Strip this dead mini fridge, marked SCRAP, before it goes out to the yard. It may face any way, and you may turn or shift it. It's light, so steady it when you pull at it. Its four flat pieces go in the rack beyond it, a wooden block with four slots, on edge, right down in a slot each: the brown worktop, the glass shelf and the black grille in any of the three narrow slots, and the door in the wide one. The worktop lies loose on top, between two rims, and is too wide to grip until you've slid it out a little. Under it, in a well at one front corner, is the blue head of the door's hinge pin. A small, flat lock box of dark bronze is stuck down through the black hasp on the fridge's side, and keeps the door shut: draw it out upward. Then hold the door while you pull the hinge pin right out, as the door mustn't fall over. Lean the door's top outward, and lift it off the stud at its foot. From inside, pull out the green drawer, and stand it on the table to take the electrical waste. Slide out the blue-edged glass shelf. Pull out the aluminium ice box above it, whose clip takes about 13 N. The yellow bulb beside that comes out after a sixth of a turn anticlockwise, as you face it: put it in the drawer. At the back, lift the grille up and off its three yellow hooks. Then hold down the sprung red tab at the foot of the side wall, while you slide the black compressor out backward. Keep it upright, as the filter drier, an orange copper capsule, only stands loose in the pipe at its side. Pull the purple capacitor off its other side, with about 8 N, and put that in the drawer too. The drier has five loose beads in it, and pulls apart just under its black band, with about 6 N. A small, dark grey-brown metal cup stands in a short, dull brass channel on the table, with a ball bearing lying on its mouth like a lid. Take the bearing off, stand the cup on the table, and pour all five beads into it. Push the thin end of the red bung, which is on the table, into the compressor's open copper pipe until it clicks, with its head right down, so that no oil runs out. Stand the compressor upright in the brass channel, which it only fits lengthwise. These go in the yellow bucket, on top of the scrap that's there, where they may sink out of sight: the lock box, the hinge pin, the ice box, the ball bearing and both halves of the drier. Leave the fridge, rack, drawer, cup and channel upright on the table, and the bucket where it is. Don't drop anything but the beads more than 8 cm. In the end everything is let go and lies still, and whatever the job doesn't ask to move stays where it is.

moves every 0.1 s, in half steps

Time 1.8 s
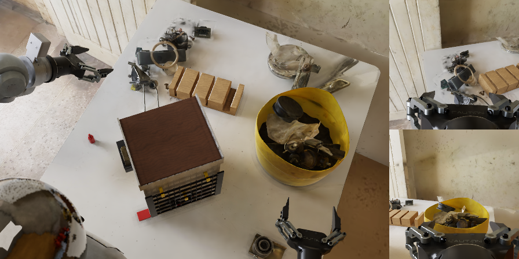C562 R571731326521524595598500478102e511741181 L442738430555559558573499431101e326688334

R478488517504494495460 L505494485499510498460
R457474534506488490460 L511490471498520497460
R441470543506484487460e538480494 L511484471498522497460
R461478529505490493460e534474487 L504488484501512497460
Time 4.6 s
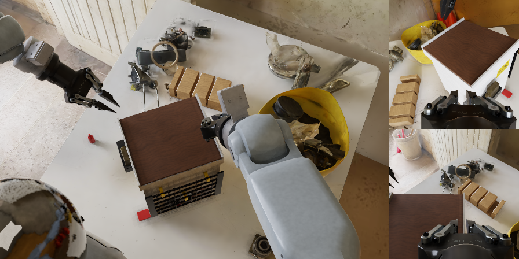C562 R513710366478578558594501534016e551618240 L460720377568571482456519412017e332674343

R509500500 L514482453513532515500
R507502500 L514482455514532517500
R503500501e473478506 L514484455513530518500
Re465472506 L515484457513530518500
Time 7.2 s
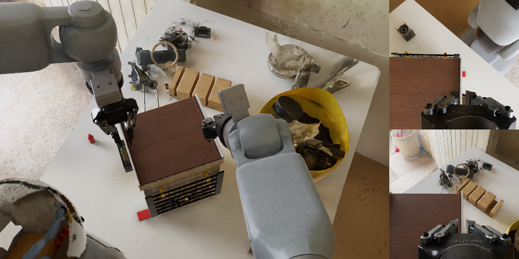C562 R514710367479578558594500533016e535607243 L468711348509597476406501467017e374623349

R504536500 L500536500
R500546493 L496540498
R499536494 L496530498e512488493
R498530497 L497524499e512484489
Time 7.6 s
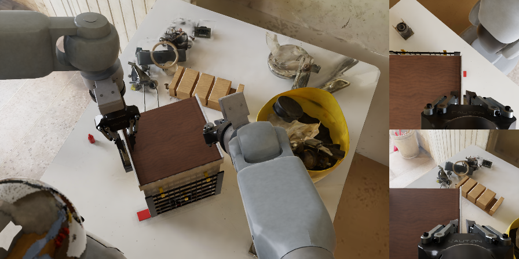C562 R514716366479578559594500533016e537608246 L468717348509596475406501467017e375623350

R498524497 L496520500
R500518496 L497514499
R498516497 L500512500
R499518498 L500516500e511490496
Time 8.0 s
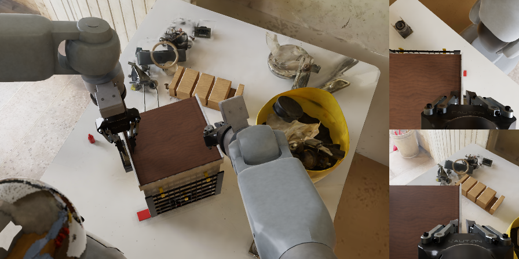C562 R514719366479578558594500533016e538608248 L468720348509596475406501467017e376622349

R496520498 L497518499e512488493
R497520499 L497514499
R498514497 L498510501
R497510495 L497508499
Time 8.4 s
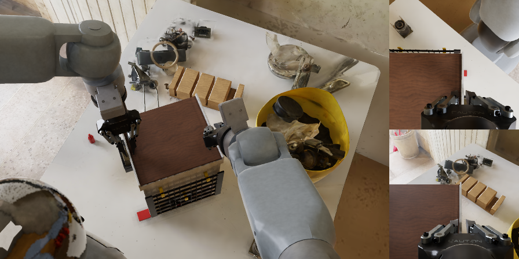C562 R514721367479578559594500533016e539609249 L468721348510596476406501467015e377621348

R499510494497500499484 L497508499499498503485
R499510494497500499484 L497508499499498503485
R499510494497500499492 L496508500499500503492
R500508496 L498508501
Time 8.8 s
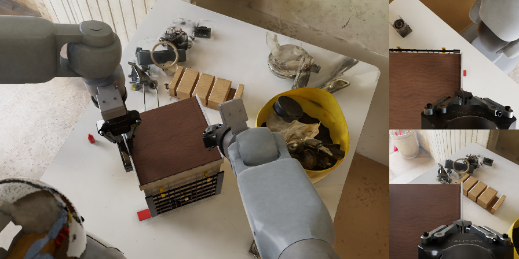C562 R514721367479578559594501533004e539609249 L468722348509597475406500467004e377621348

R500508496e508506502 L498508501
R501508497e510506501 L498506501
R500508496 L498506501
R500508496 L498508501
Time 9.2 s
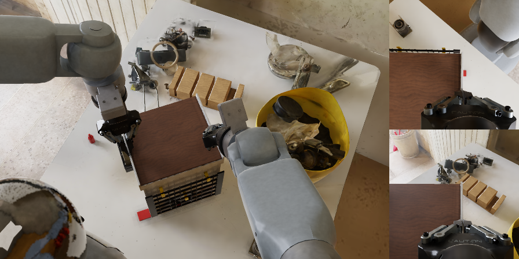C562 R514721367479578559594500533004e540609249 L468722348509597475406500467004e377621348

R500508496 L498508501
R500508496 L498506501
R500508496 L498506501
R501508497 L498508501
R501508497 L498508501
R500508496 L498506501
R500508496 L498508501
R501508497 L498508501
R501508497 L498506501
R500508496 L498508501
R500508496 L498508501
R501508497 L498506501
R501508497 L498506501
R500508496 L498508501
R500508496 L498508501
R501500497 L498498501
R501490497 L498490501
R501484497 L498484501
R500478500 L499478503
R498480513502494499496 L503480501502494499497e500484479
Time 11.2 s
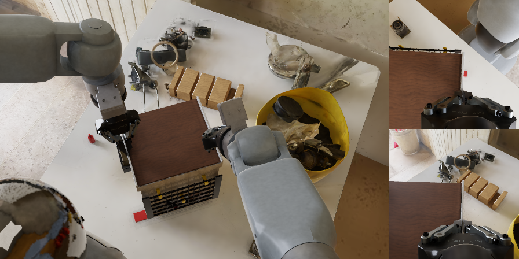C562 R514721365478580556594502534005e539609249 L467720347508596474406499466004e377620347

R497480523504490500496 L504486500502488499497e498482476
R489482534504482500496 L503492498502482499497
R482484540506476499496 L502494492502476499497
R478482550507470500496 L506492490502470499497
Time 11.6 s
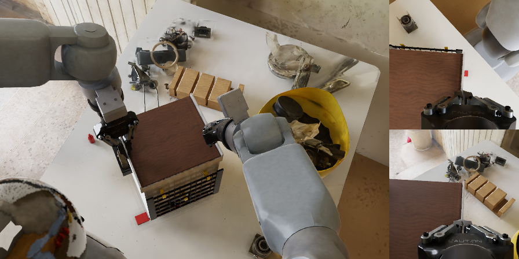C562 R511721368471580552588501547005e541611254 L467720345511597476412499453004e376617343

R472480553505466501496 L507492489501466497497
R471480554505466501496 L510492490501466497497
R466480554505466501496e516524556 L510492490502466499497
R465480552505466501496e514526557 L513494490502466499497
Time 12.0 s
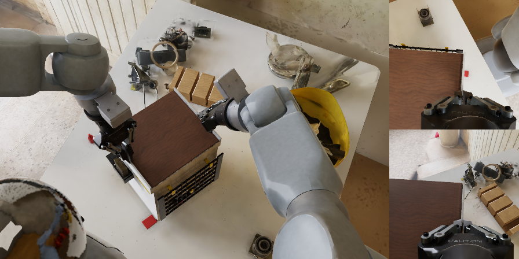C562 R506721375459581543574502568005e543615266 L469720342517597480427499432005e374616339

R463480551505466501496 L514494492502468499497e502474460
R459478549506466503496 L516492496502468499497e512466449
R458478547506464503496 L514492497502466499497
R457478545505464501496 L516494500502466499497
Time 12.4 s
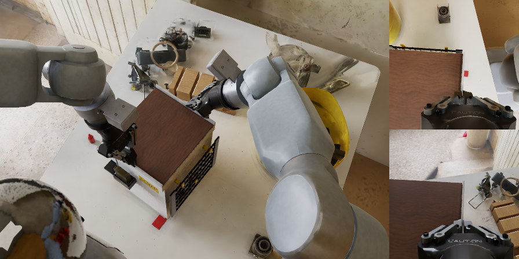C562 R499721382449580531554502584005e543620278 L472720341521597485446498416004e376611331

R456478544505466501496 L517494502503466498497e522466446
R471478530506480503496e511528531 L513492502503482498497e529462437
R474480527505484504496e517530525 L509492504502486499497
R471480526505480504496 L514494504499478498497
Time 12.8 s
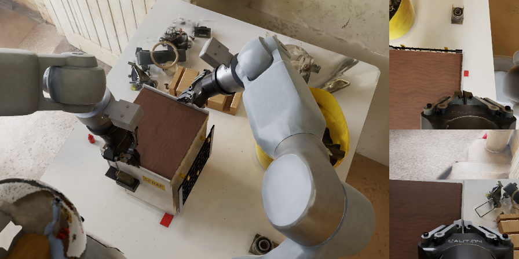C562 R494721386444580522539502592005e543625287 L474720340524597489461499408004e380605323

R475478526505484501496 L509494504502484499497e529474449
R480480521504488502496 L506494503502490499497e538470437
R480480518504488502496e509522516 L508492502502490499497
R485482518506492503496e517522506 L506498503502494499497
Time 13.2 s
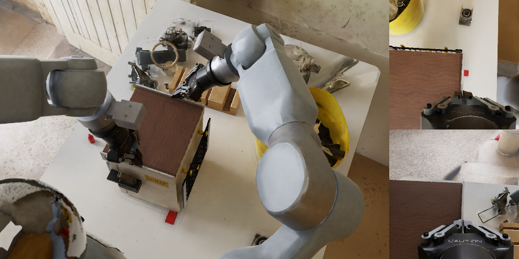C562 R490721387443580517531502595005e543629292 L475720341524597492469500405004e385601315

R490486515505498504496 L504500502e520490475
R494492510 L504504502e523490475
R494498510 L501510502
R496498509e517514497 L499510503
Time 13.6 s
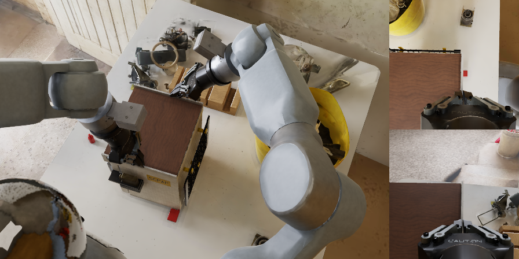C562 R490721388442579517530502595004e544630292 L476720341526596492469500405004e388600312

R498504508e520518498 L497512502
R497510506 L497516502
R500510507 L497516502
R500510504 L494512501
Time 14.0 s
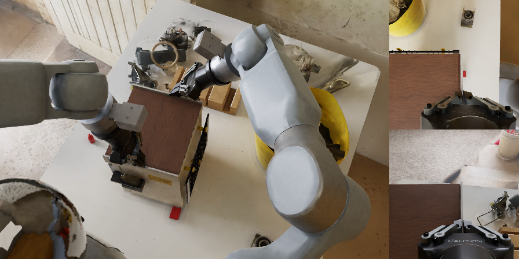C562 R489721389441579517530501595004e546632292 L477721341526596492469501405004e388600312

R500510504 L494510501
R500508504 L494510501
R500508504 L493510500
R500510504 L493510500
R500510504 L494510501
R500508504 L494510501
R500508504 L494510501
R500510504 L493510500
R500510504 L493510500
R500508504 L494510501
R500508504 L494510501
R500510504 L494510501
R500502504502502499515 L494504501499500503515
R500494504502502499515 L493496500499500503515
R515468482502500499511 L487466505494494497512
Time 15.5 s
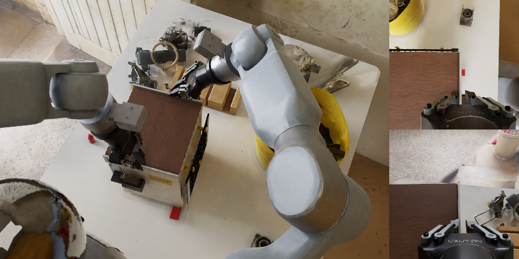C562 R490720389442579519531500595016e547632290 L475720341526596491470499405016e387600312

R527446455 L480438514489488493500
R538462446e534488439 L480454521487484489511e459506477
R542492441e541502442 L481482520486484487510e474504483
R533502437 L475496517484484488507
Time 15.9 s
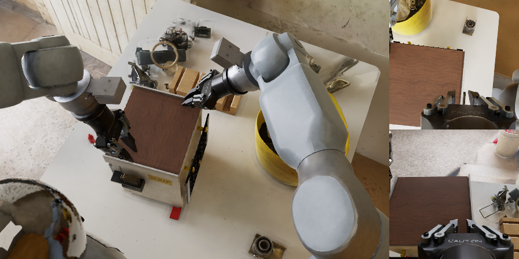C562 R499715378442579519531500595017e553630279 L471713344534593485480492402027e380602309

R517498461 L483498507492490493500
R523504459 L487498505492490493500e491502489
R532506447498496501500 L483496510487486489500e488502491
R541506439 L477498516484484488500
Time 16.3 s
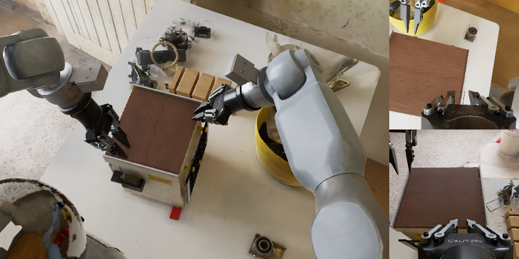C562 R505716369441579518530500595017e557630271 L468712346542589481488485402027e375603309

R523524459 L476498514480480486500
R507542475 L474498515477476483500
R499532487 L472500516476476482500
R500514491 L475500517476476482500e464520509
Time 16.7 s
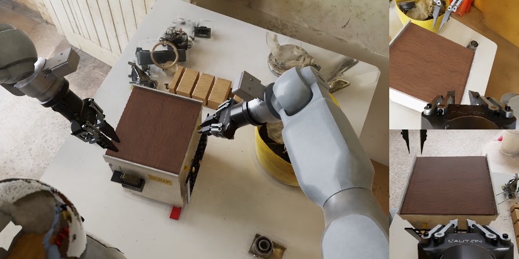C562 R507722365441579518530501595017e560632268 L462712350556579476501470405027e366608311

L477500516476476482500e467518507
L475502517477476483500
L477504513476476482500
L479504512477476481500
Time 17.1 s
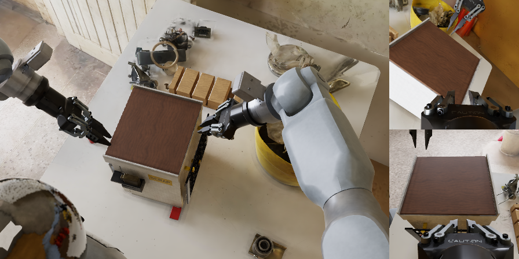C562 R507722364441579518530501596017e560632268 L458713354570567475513453413027e358612313

L479506512476478482500
L480506514476478482500
L481506515476476482500
L481506515477476483500
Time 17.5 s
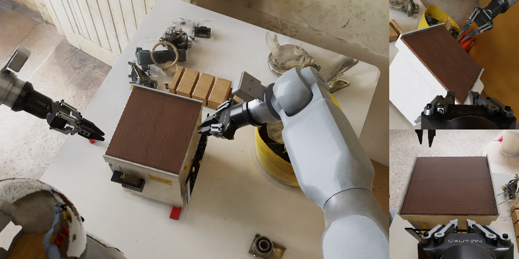C562 R507722364441579518529501596017e560632268 L453714357582552478520437425027e351618315

L482506513477476483500
L484506512477476481500
L484508509477476481500
L484510509476476482500
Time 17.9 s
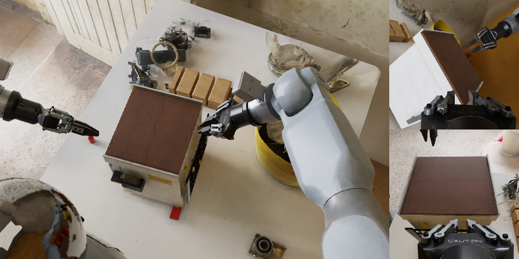C562 R507722364441579518529501596017e560632268 L450715360592538486523423441027e346623317

L485510511476478482500
L485510511476478482500
L485510511476476482500
L486512508476476482500
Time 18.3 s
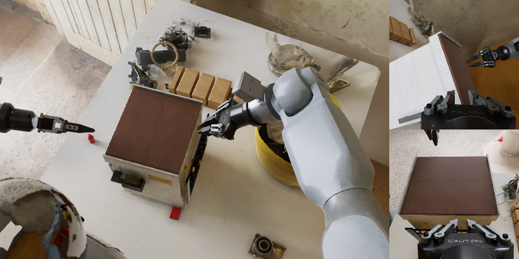C562 R507722364441579518529501596017e560632268 L447717363597523497520411459027e342627319

L486512508476478482500
L486512508476478482500
L487514510477476483500
L488514507477476483500
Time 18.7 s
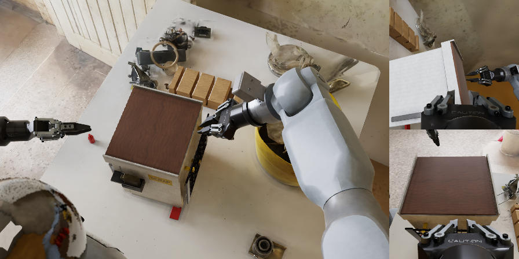C562 R507722364441579518529501596017e560632268 L444719365599511512514404477027e339632322

L494508501485488490500
L494508501488490491500
L492506507486484487500
L492510502483486487500
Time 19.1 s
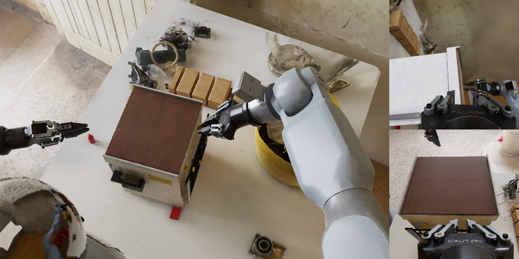C562 R507722364441579518529501596017e560632268 L442721367598505521508401488027e338636324

L494508501483486487500
L492510507483484487500
L493508504484486488500
L496504500490492494500e489514497
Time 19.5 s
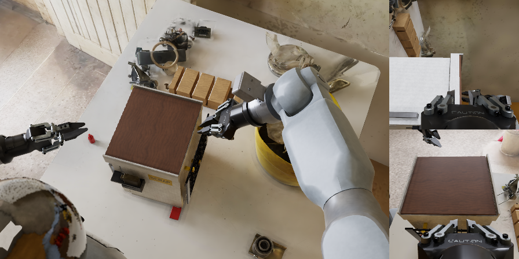C562 R507722364441579518529501596017e560632268 L441722368595500531501400499027e336640326

Le492508493
hold
hold
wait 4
R487500505
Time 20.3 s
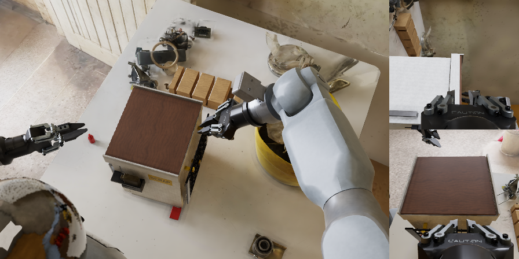C562 R507722364441579518530501596017e560632268 L441722368595500532500400500027e335640325

R473500509
R460498511
R457496513
R458496510
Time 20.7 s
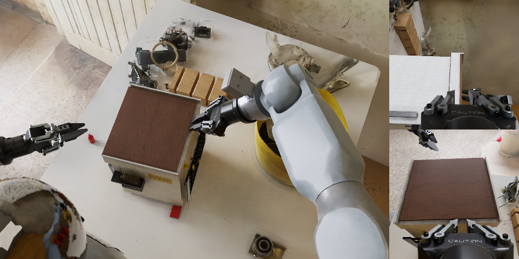C562 R501722367441579518530501595017e558631270 L441722368595500532500400500027e335640325

R471498502
R480498505
R478498506
R475498505
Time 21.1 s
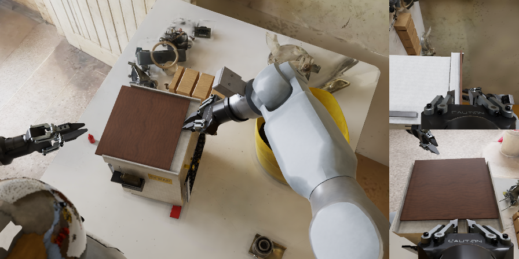C562 R498722367441579518530501595017e557630272 L441722368595500532500400500027e335640325

R478498506
R478498506
R480498505
R481498504
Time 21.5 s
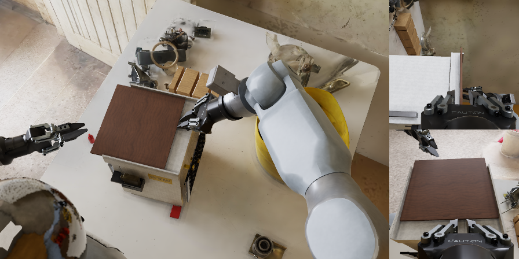C562 R495722368441579518530501595017e556630273 L441722368595500532500400500027e335640325

R486498503
R489498501
R494498501
R494498501
R494498501
R494498501
R494498501
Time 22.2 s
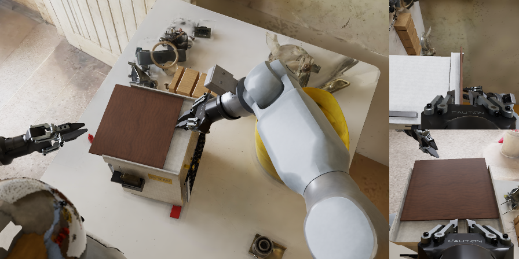C562 R494722368441579517530501595017e556630274 L441722368595500532500400500027e335640325

R494498501
R497498502
hold
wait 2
R500470500502492496500 L530500508500498500500
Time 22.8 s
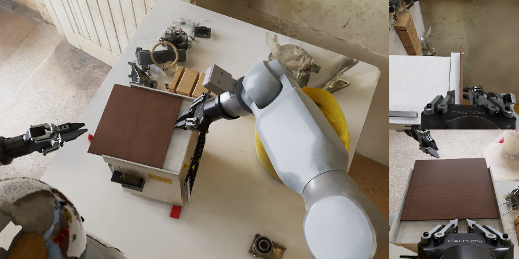C562 R493722368441579516528501596017e556629274 L441723368595501532501400500027e335641325

R501440497505484493500 L558498517500496500500
R503442505506488494500 L551490512
R497472499508482491540 L540492509502498499500
R490494490511472482540 L538496515
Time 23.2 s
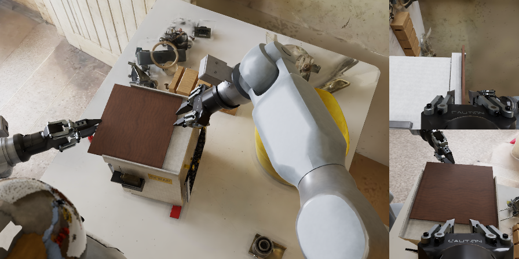C562 R493714367445583512515496599038e552626274 L451722371594501534501400500027e332648327

R482492485512468481535 L542494513e479546503
R481492483512468481516 L538496515e479550503
R483494482511470480506 L519496510501498497473
R480492481511468480500 L505494504501498497473
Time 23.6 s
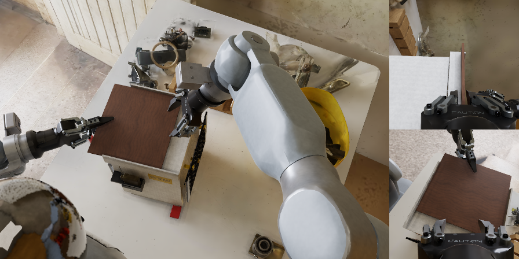C562 R490714363455589508491487599063e547622275 L457722373594500534500400500011e329655327

R479492480512468481500 L499498503500500500483
R481494479511468482500
R481494479510468481500 L474496508
R482494480511470480500 L451492514e505464472
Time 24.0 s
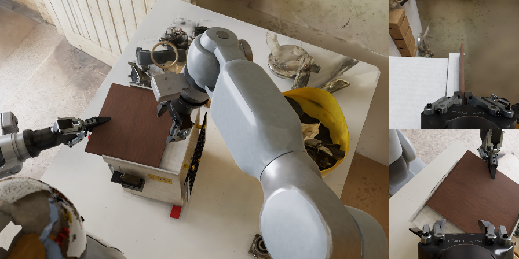C562 R486713359466594506466482592063e542617275 L454721373594500534500400500005e329652326

R479494480512470481500e487488494 L445472517e508446458
R478494478511468482500e490490494 L450454517
R484496484506480490500 L470466512
R487496485506482487500 L489488509
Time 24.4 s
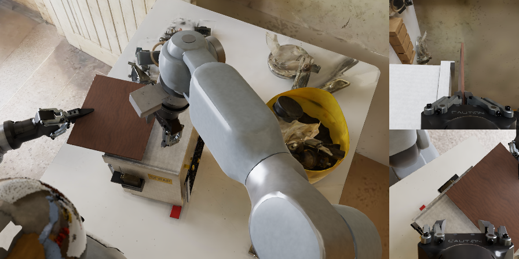C562 R483713356476597506448481583063e539615274 L447715376594501534500400500005e331642319

R487496482511474482500 L498496504
R477494476512466481500 L498496504
R476496474511468480500e489490493 L499496503e490510490
R475498473511468480500e490492494 L499496503e488512486
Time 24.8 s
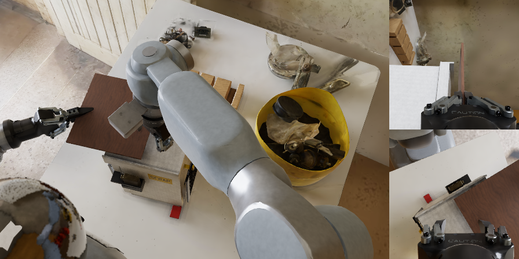C562 R479712352488599511429484568063e535612272 L446715376594500534500400500005e331643318

R472498472510468481500
R474500471510468481500
R472500472512468481500
R472502472511470482500e488492495
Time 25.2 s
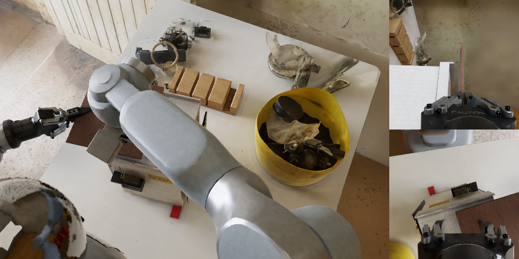C562 R474713347498599517413490549063e531609271 L446715376594500534500400500005e330644317

R474504471509472483500e492496502
R480504477506480487500 Le491512492
R484506484504486491500 Le490514490
R487502489505488493500
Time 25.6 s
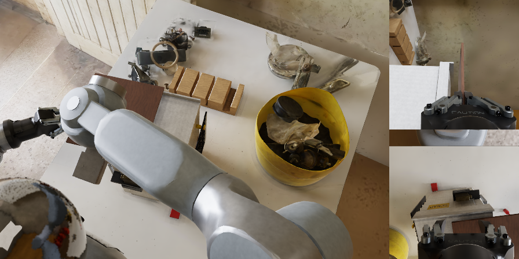C562 R470714343503598521407495536063e529608271 L446715376594500534500400500005e329645316

R490502490503490494500e504504507
R490502490503490494500e506508510
R490506490502490496500
R490504490504492495500
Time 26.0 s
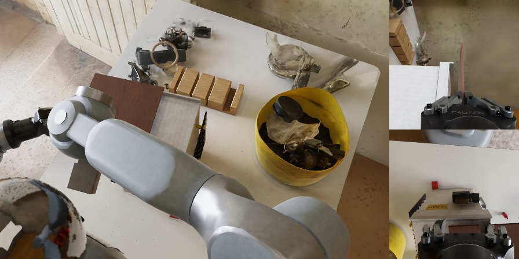C562 R468714341506597524405498530063e529609272 L446715376594500534500400500005e329645315

R491504492503492494500 Le493512492
R495500496502494496500e501504506 Le493510492
Re508506507
hold
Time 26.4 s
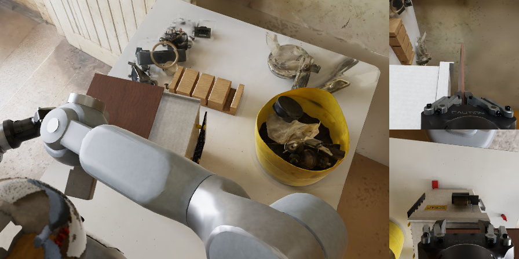C562 R467715340507597525404500527063e529609273 L446715376594500534500400500005e328646314

hold
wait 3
R502530499 L509480516509500504496
R502560499 L518458531519500510496
R505580493 L523442540525498511496
